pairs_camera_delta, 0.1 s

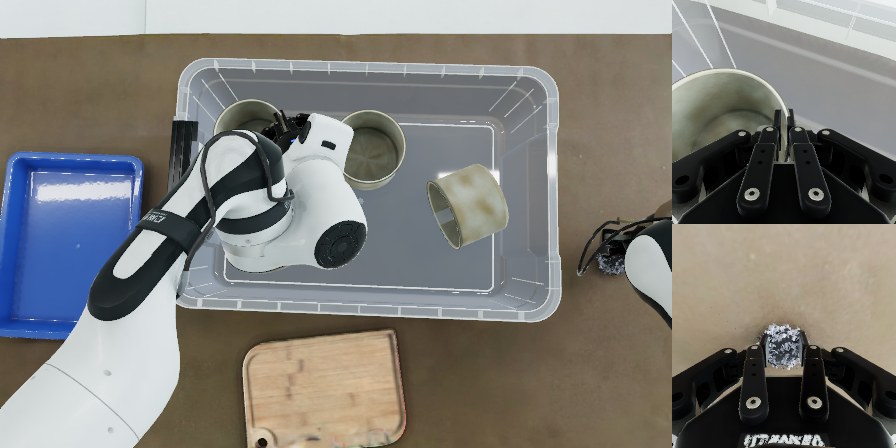R 498 55 834, 0 28 96, 98 17 -5, 33. L -94 -179 804, -29 -60 75, 92 -39 5, 7. Camera 861, -2 -11 -99

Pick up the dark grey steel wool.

R: position x=+0 y=+0 z=+0 grip=-33 | L: position x=-1 y=+1 z=-42 rotation rx=-4.1 ry=+1.7 rz=+8.9 grip=-7
